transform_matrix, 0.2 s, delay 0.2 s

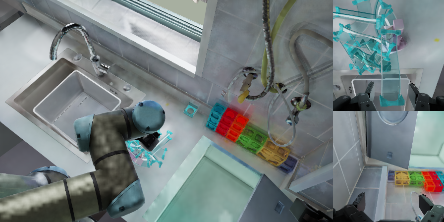R 377 -285 628, 48 -3 -87, 1 100 -3, 88. L 351 262 395, 0 44 -90, -100 3 1, 59. Camera 166 -47 1156, 39 27 -88, 56 -83 0
right matrix: -0.875 0.006 0.485 0.377 -0.012 0.999 -0.033 -0.285 -0.485 -0.034 -0.874 0.628; gripper: 0.088
left matrix: -0.035 -0.999 0.002 0.351 -0.897 0.032 0.440 0.262 -0.440 0.013 -0.898 0.395; gripper: 0.059

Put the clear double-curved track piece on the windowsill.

left matrix: -0.033 -0.999 0.002 0.351 -0.896 0.031 0.443 0.264 -0.443 0.013 -0.897 0.391
